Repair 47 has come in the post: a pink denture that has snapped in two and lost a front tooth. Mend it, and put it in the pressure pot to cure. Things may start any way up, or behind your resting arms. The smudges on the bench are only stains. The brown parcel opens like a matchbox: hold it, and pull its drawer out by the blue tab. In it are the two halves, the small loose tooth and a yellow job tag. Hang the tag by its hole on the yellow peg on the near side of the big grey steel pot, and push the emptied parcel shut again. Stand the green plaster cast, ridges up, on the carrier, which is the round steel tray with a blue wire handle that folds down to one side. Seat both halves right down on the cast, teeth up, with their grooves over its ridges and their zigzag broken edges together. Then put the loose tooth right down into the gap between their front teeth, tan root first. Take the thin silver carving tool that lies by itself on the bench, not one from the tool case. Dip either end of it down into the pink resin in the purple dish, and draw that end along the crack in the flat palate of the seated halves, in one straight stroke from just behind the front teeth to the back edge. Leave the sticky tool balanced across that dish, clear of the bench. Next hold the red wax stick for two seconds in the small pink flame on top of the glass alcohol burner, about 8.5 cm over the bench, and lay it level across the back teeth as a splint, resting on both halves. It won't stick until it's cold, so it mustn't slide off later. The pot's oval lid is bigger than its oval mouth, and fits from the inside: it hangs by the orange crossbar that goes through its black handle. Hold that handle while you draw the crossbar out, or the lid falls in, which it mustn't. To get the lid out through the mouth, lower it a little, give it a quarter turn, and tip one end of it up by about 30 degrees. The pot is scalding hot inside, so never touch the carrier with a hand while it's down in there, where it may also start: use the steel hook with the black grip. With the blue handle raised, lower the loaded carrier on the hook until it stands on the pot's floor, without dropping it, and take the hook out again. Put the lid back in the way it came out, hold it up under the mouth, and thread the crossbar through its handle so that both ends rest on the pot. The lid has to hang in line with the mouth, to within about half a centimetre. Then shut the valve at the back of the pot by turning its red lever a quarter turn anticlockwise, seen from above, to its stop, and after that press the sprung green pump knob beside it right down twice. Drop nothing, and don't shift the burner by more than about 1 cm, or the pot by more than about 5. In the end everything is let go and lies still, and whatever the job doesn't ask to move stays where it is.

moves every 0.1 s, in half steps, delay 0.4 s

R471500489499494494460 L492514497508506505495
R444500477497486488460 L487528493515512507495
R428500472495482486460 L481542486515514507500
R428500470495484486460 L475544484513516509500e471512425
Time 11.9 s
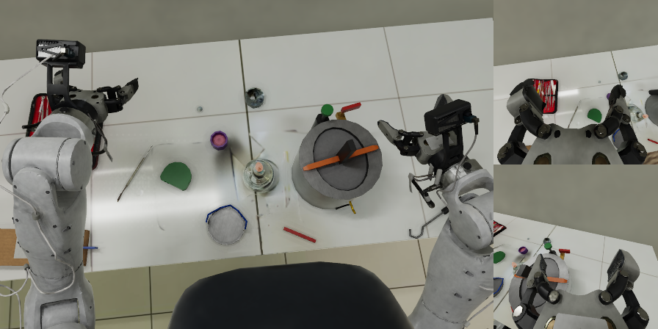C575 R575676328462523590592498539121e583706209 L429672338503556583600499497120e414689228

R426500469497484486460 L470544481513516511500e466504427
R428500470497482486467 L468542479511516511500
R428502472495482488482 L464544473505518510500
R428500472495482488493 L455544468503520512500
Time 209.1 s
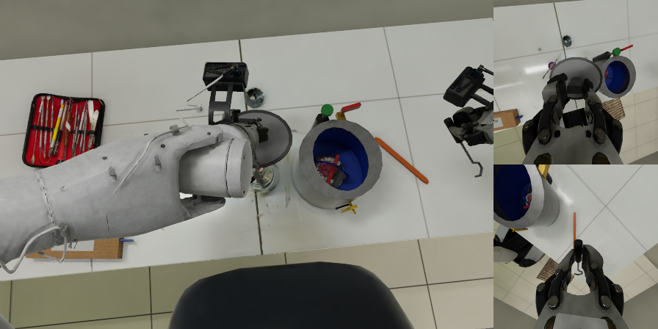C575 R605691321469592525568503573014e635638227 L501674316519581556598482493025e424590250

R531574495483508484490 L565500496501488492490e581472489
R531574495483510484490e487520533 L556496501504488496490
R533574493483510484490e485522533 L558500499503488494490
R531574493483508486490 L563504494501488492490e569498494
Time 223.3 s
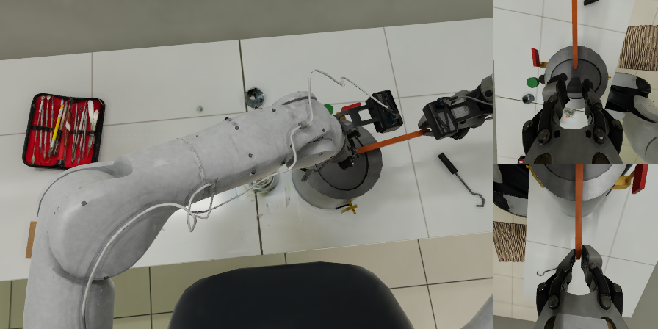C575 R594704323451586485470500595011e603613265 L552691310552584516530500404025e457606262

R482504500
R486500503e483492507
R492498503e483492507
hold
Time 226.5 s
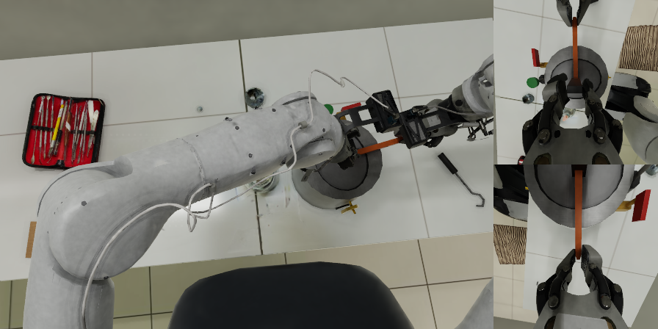C575 R582707319451586484469500595010e594605268 L552691310552584516530500404025e457606262

R491500493
R491502493
R490500495
R490500497
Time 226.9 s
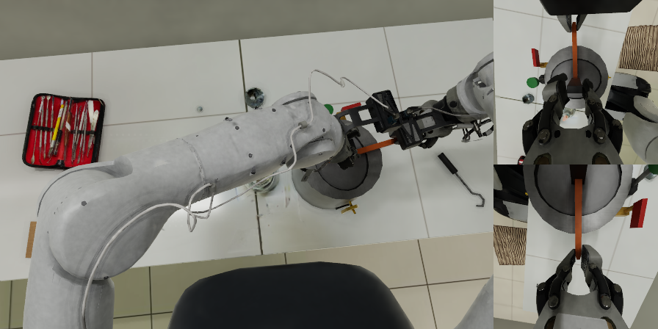C575 R579706318451586485469499595010e592604268 L552691310552584516530500404025e457606262

R488500495
R488500497
R486500497e482492502
R484500497e480492504
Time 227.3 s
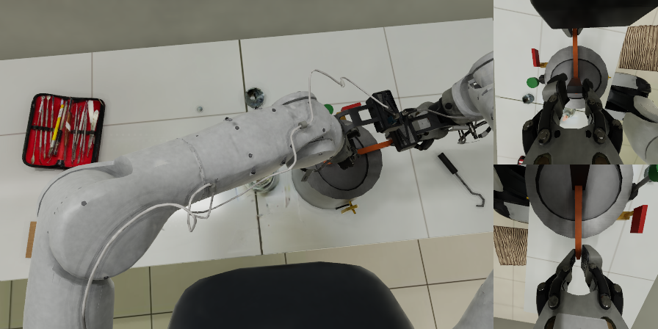C575 R577706317451586484470500595010e589603268 L552691310552584516530500404025e457606262

R491502493
R492502495
R490500495
R490500495
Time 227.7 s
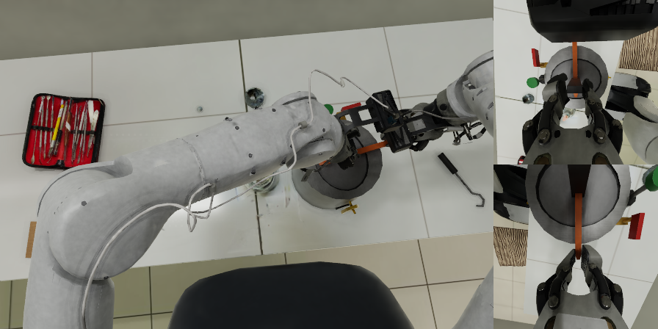C575 R574706317451586485469500595010e588601268 L552691310552584516530500404025e457606262

R488500495
R486500497
R486500497
R486500497e482494502
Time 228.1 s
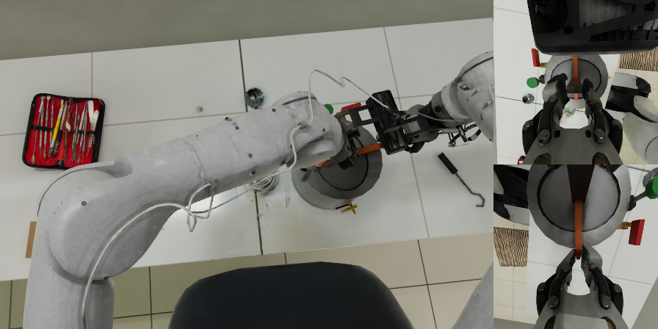C575 R572706316451586485470500595010e586600268 L552691310552584516530500404025e457606262

R486500495e482494502
R490502495
R492502495
R490500495
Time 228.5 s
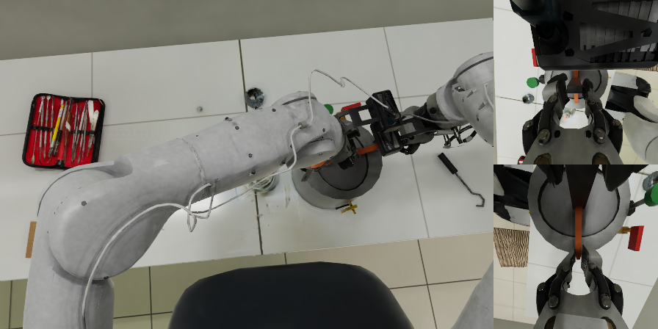C575 R570706315451586485469500595010e585599268 L552691310552584516530500404025e457606262

R488500495
R492500497
hold
hold
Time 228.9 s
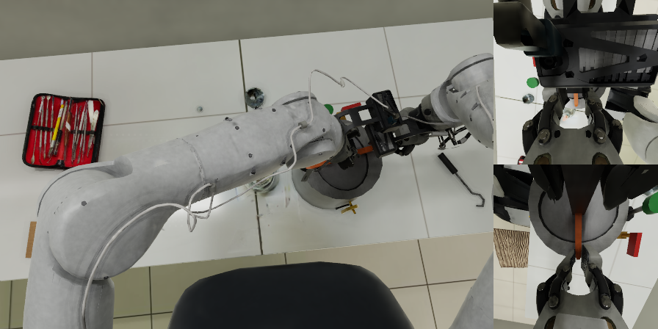C575 R567706314451586485470500595010e582598268 L552691310552584516530500404025e457606262

hold
R500502500500500498515
R500502500500500498515
R500502500500498500512 L500502500500500500516
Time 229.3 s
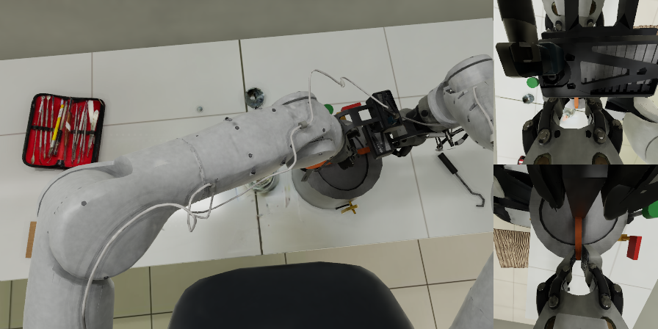C575 R566706314451586484469500595010e581598268 L552691310552584516530500404025e457606262

L500502500500500500516
L500504500500500502513
L496508498e496510504
L496508496e496510504
L497508494
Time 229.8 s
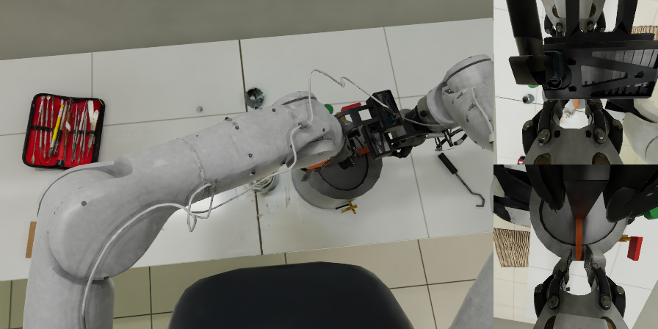C575 R566707314452586484469500595024e581598268 L553691310553583516530500404031e457606262

R515484507 L481486492
R533470513500502500500 L467462487
R536468527502516498500 L449452487
R527472535502528498500 L439460485
